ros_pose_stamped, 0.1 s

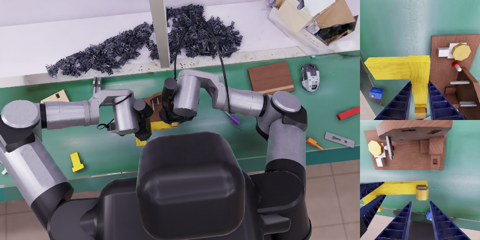R 284 -17 120, -3 17 -99, 3 -99 -17, 36. L 285 84 86, 0 -9 -100, 100 3 0, 30. Camera 82 -11 1159, 20 -2 -98, -11 -99 0
right_pose: {position: {x: 0.2836, y: -0.0168, z: 0.1196}, orientation: {x: -0.996, y: -0.018, z: 0.011, w: 0.085}}
right_gripper: {position: 0.0358}
left_pose: {position: {x: 0.2848, y: 0.0843, z: 0.0860}, orientation: {x: 0.696, y: 0.717, z: -0.032, w: 0.034}}
left_gripper: {position: 0.0295}

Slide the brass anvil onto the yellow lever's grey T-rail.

right_pose: {position: {x: 0.2884, y: -0.0254, z: 0.1399}, orientation: {x: -0.995, y: -0.037, z: -0.013, w: 0.092}}
left_pose: {position: {x: 0.3062, y: 0.0872, z: 0.0663}, orientation: {x: 0.689, y: 0.723, z: -0.033, w: 0.035}}
left_gripper: {position: 0.0000}
